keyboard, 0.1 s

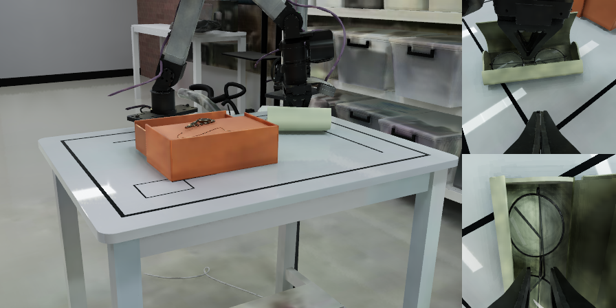R 180 317 1348, 12 99 1, 1 1 -100, 16. L 175 281 1478, -10 46 -88, -99 0 11, 0. Camera 357, 0 30 95, 100 0 0

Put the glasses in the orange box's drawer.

R> r1 x1
